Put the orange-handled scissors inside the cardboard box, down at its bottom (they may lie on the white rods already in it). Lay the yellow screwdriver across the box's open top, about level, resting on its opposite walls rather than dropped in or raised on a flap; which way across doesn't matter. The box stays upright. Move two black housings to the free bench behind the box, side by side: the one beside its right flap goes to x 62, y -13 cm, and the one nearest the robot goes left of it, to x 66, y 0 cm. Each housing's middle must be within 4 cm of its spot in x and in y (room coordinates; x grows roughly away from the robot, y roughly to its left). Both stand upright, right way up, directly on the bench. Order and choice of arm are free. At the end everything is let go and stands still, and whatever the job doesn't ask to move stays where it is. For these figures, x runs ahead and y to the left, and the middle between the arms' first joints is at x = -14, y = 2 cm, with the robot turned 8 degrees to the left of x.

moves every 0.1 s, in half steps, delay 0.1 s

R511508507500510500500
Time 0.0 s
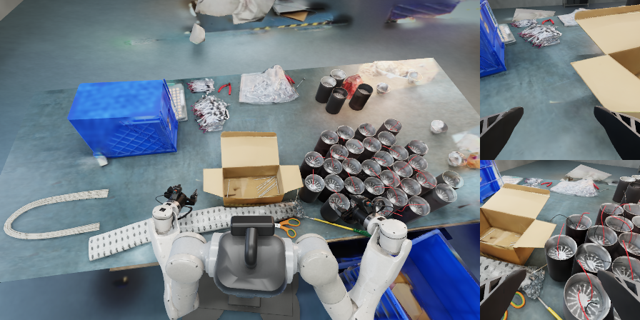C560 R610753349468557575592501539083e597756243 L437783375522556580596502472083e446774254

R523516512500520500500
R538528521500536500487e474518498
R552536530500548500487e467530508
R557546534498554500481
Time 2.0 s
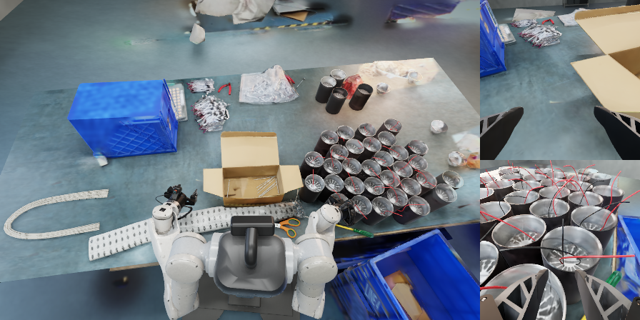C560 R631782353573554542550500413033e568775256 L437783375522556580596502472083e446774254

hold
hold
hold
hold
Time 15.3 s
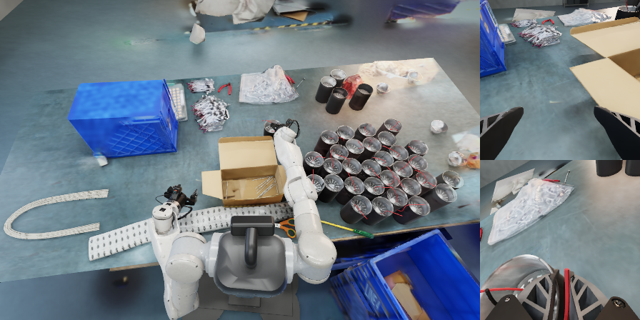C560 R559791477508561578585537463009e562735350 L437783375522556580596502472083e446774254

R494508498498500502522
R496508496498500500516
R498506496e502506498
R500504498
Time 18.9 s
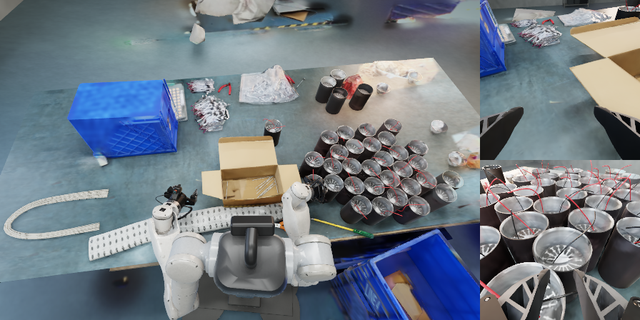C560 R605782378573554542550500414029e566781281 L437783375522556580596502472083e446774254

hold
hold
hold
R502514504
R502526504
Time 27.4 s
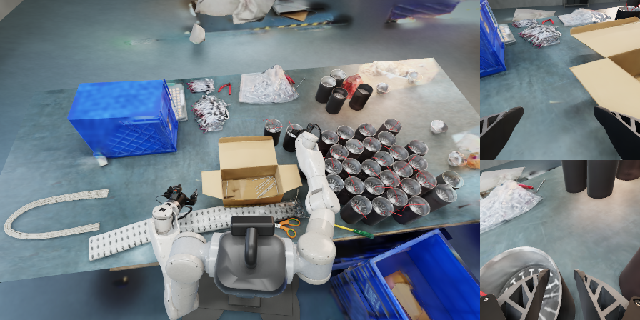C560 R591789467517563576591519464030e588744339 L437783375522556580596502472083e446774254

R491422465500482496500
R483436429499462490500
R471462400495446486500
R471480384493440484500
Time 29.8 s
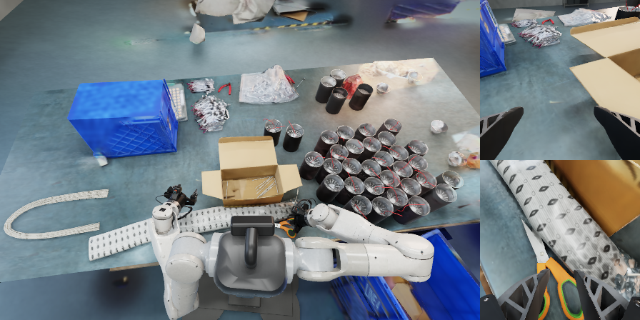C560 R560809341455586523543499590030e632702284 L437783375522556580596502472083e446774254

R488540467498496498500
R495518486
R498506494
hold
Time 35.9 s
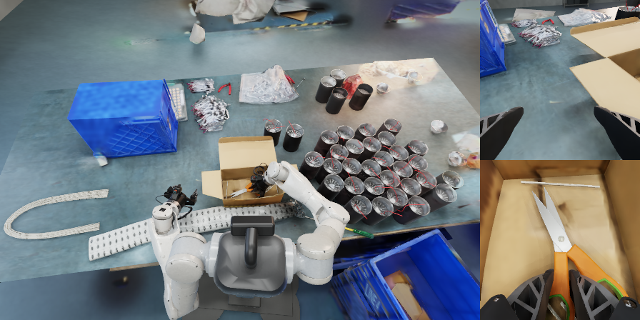C560 R517820388450587499497500600029e596753328 L437783375522556580596502472083e446774254

hold
hold
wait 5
R498480500
R498460500
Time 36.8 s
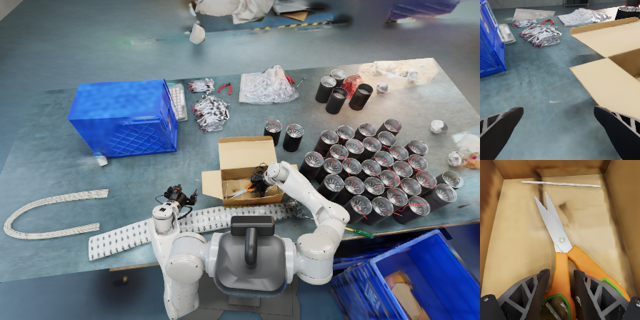C560 R517820388450587498497500600030e597752328 L437783375522556580596502472083e446774254

R500420504
R500392506
R504372504
R512368495
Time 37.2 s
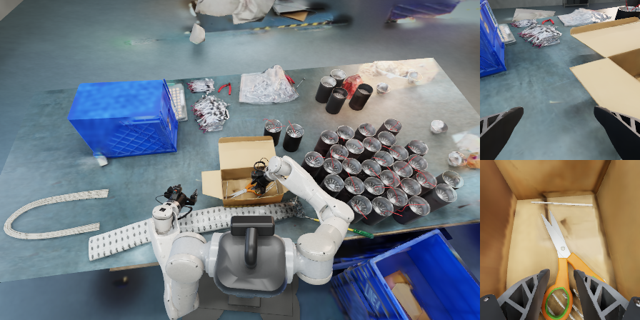C560 R518802387450587498497501600030e602747328 L437783375522556580596502472083e446774254

R548394474506510496500
R581424456511522491500
R600460436511526489500
R603478426509524489500
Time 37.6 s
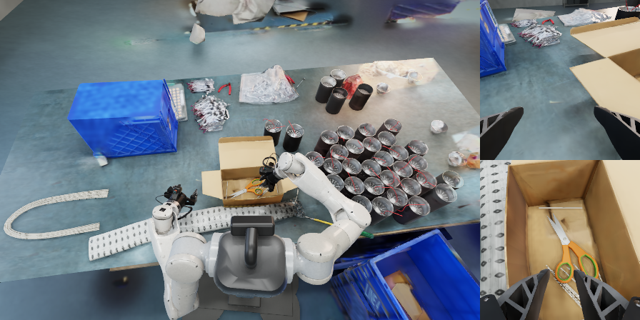C560 R532785380455589509511495599030e614738318 L437783375522556580596502472083e446774254

R609492426509526489500
R609496428509526487500
R613508429507524487500
R616516435507524487500
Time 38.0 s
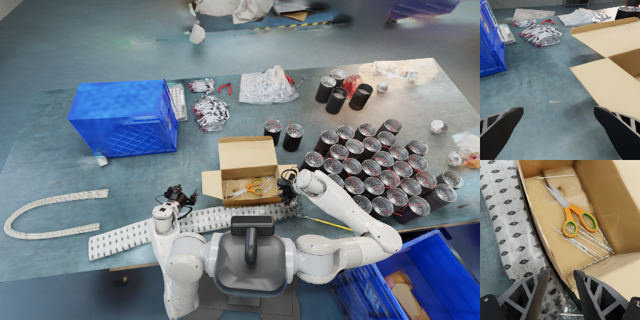C560 R555784366465591524529486595030e627720297 L437783375522556580596502472083e446774254

R618530439505514486500e503256434
R620540439503502484500
R622552445501498484500
R621558449501500486500
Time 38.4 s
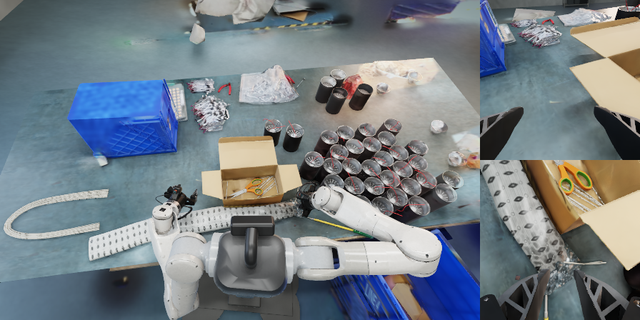C560 R578791356474592530531479593030e628686284 L437783375522556580596502472083e446774254

R621558461505502488500
R621562461503502488500
R619564459501502488500
R619562461503500488500
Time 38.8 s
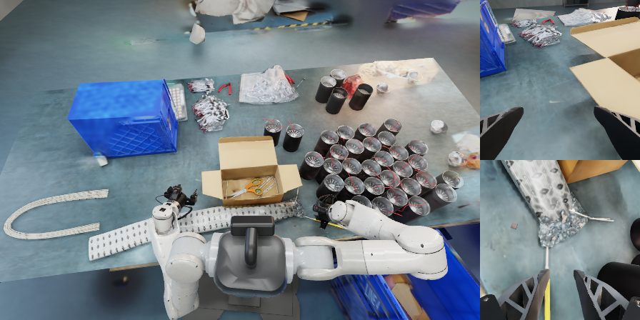C560 R601802349482592534529472592030e625679283 L437783375522556580596502472083e446774254

R610556466503500490500
R600552467503502490500
R570538477501502492500
R547526483
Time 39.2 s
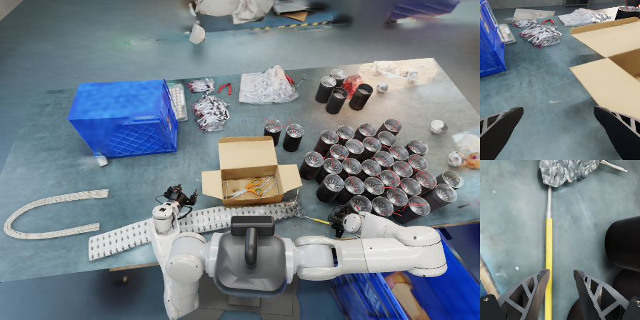C560 R620812343489593536527468591030e626681285 L437783375522556580596502472083e446774254

R522510494
R510504497
hold
hold
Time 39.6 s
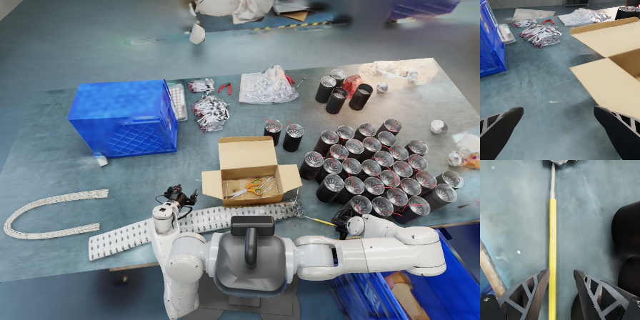C560 R622813342489593536527468591030e627684285 L437783375522556580596502472083e446774254

R502514502506500498500
R502528502510498497500
R500534496
R502532498504500498500
R502526502
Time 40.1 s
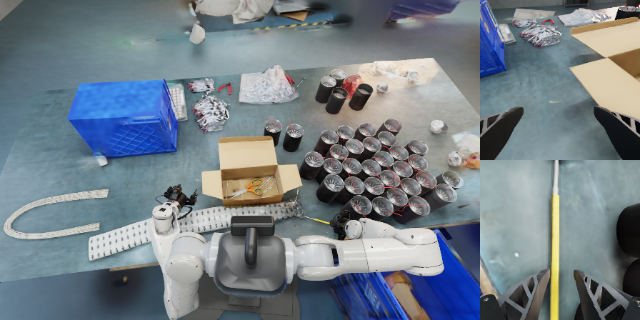C560 R622819343490591541525462589030e629688285 L437783375522556580596502472083e446774254

R502524498
R504514500500502500470
R504504500500502500470
R502500500500500500484
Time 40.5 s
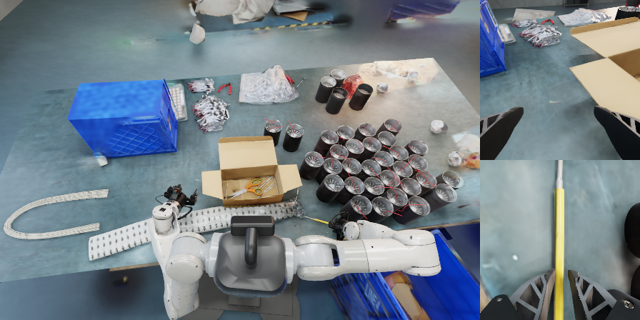C560 R622822343490591541525462589011e630691286 L437783375522556580596502472083e446774254

R502500500500500500491
R502500500500500500491
R502500500500500500491
hold
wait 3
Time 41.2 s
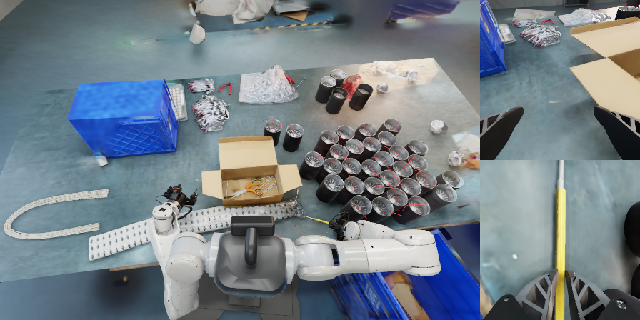C560 R622822343490591541525462589011e629689286 L437783375522556580596502472083e446774254

hold
R496478496
R492458495
R464430495490500503491
R435412495480498505491
R406402505477496508491
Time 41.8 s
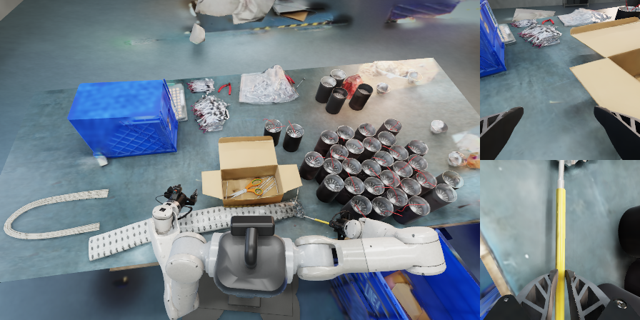C560 R617810340489594533526471592011e625680285 L437783375522556580596502472083e446774254

R392406506473496510491
R385408515469494510491
R387410520469494508491
R385416539480488507491
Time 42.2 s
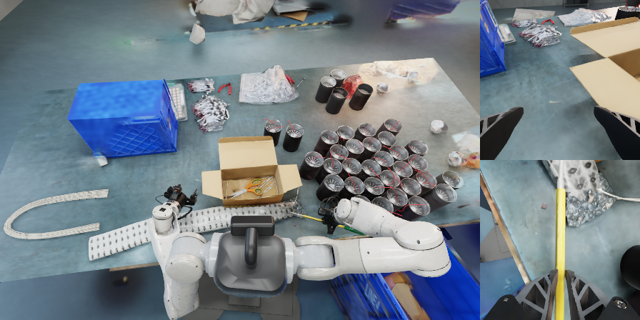C560 R595792340482598509527496596011e621671285 L437783375522556580596502472083e446774254

R383426549492482505491
R384438559504474502491e511524545
R387444567512470501491e506524560
R387456573514470501491
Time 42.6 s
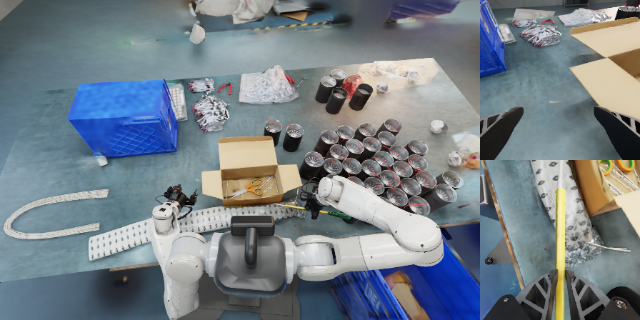C560 R573779352480598506512496599011e621673294 L437783375522556580596502472083e446774254

R387464577516470501491
R385480579514474499491
R383492573510478499491
R378510565506486500491e427502622
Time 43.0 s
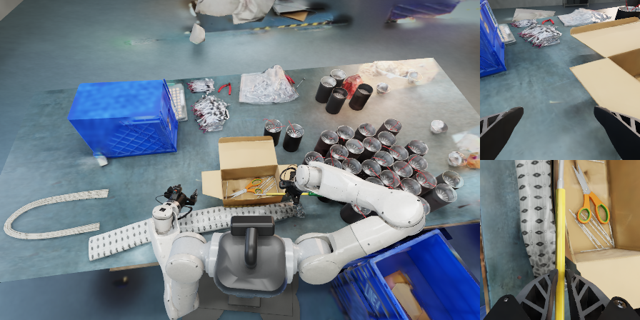C560 R550774368478597512494487599011e613673314 L437783375522556580596502472083e446774254

R376522561e420518618
R376536553
R378542553
R389540546
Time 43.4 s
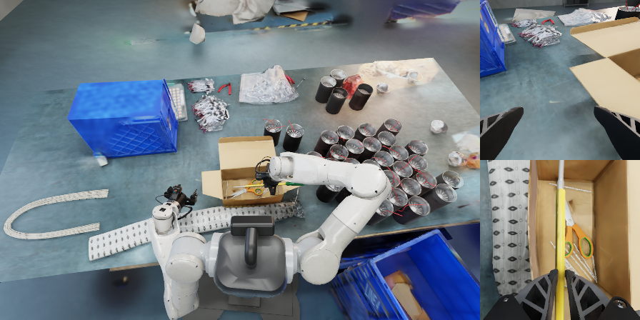C560 R526780379478597512492486599011e596676335 L437783375522556580596502472083e446774254

R397536544
R426526534
R449516522e462532529
R479506512e487520513
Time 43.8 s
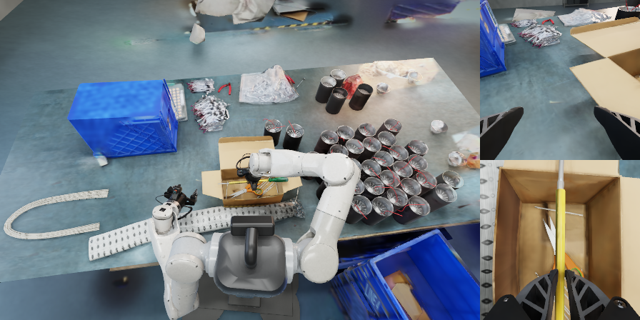C560 R510786386478597512492486599011e582681345 L437783375522556580596502472083e446774254

R490502503
hold
hold
R500506502
R502516504
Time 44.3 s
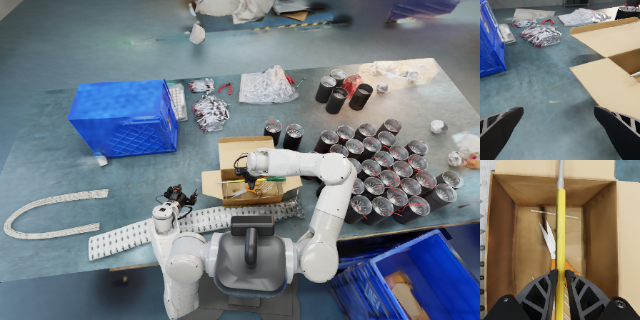C560 R509786386478597512492486599011e581683347 L437783375522556580596502472083e446774254

R504522504
R506522506
R504520506
R504520506
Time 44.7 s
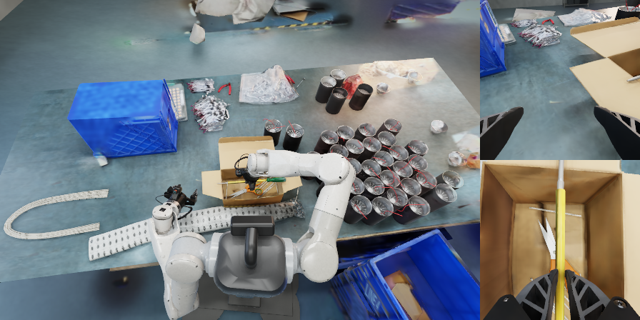C560 R510790387478597512492486599011e581685347 L437783375522556580596502472083e446774254

R504512502
R504510502
R504510502
R504510502
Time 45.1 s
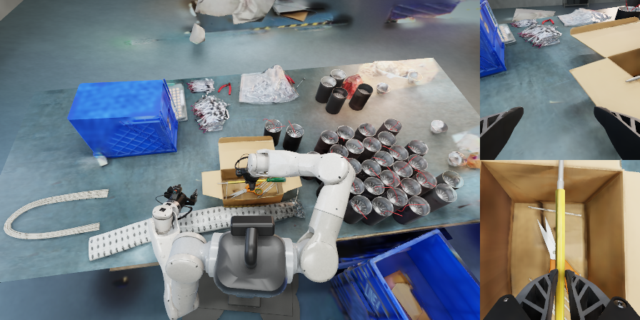C560 R510790387477597512492486599011e581686348 L437783375522556580596502472083e446774254

R504510502
R504510502
R504510502
R504510502
R504510502500500498521
R504510502500500498521
R502508500500500498516
hold
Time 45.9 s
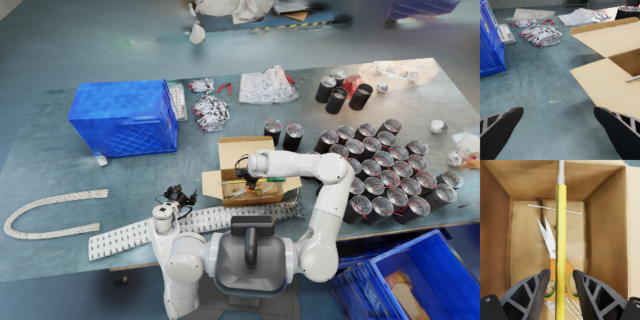C560 R510792388478597512492486599030e581686348 L437783375522556580596502472083e446774254

hold
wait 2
R502478500
R504456500
R533436482500500502508
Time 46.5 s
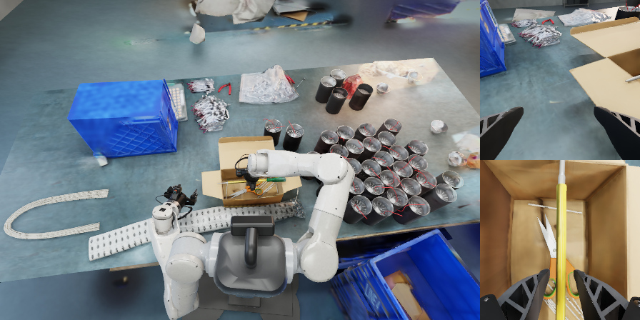C560 R511789388479597512491486599030e584684345 L437783375522556580596502472083e446774254

R559428462500500502508
R592442443500500500515
R605454434502500500511
R603466432500500500515
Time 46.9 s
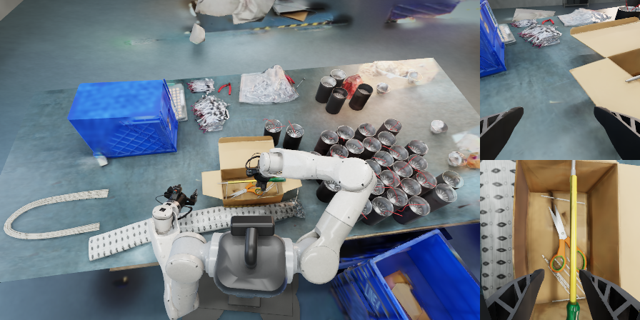C560 R528777378478597512492486599047e598677334 L437783375522556580596502472083e446774254

R592468437500498500510e596502409
R565476455500498500509e569512429
R540484469
R517490485
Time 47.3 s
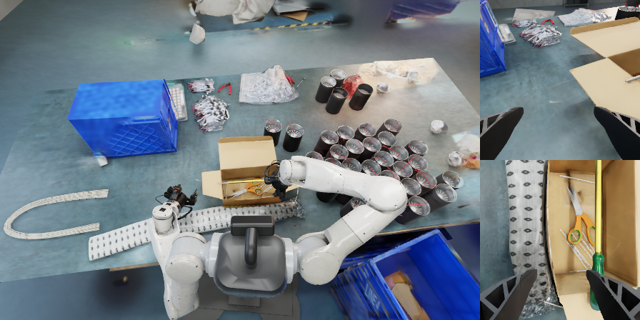C560 R542773369479597512491486599060e612677321 L437783375522556580596502472083e446774254

R504496494
R498498496
hold
hold
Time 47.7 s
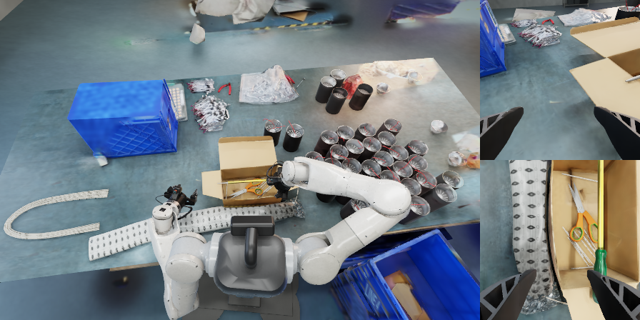C560 R543772368479597512492486599060e614677318 L437783375522556580596502472083e446774254

hold
hold
hold
hold
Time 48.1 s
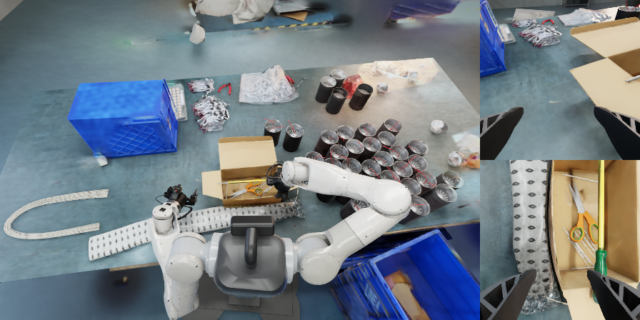C560 R543772368478597512491486599060e614677318 L437783375522556580596502472083e446774254

hold
hold
hold
hold
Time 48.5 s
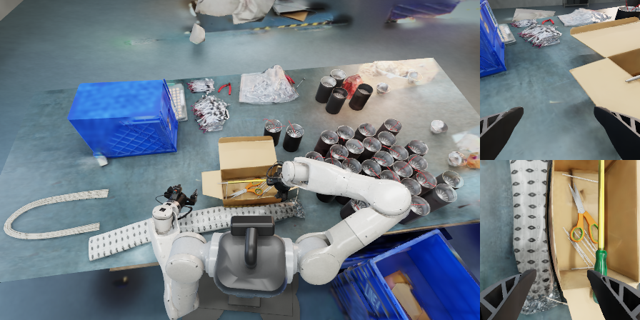C560 R543772368478597512491486599060e614677318 L437783375522556580596502472083e446774254

hold
hold
hold
hold
